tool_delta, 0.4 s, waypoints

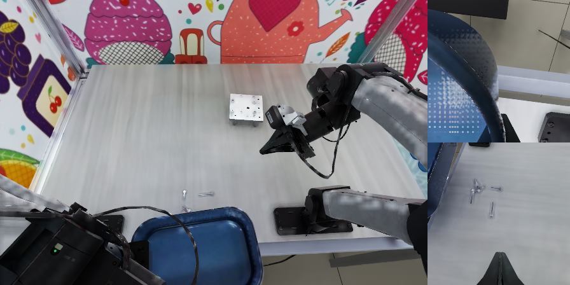R 133 436 255, -77 61 -18, -22 2 98, 0. L -139 505 21, 8 100 1, -99 8 -15, 3. Camera 609, 2 85 53, 100 -3 0

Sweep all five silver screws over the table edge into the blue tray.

R502507520502502499511 L555508504500500511497
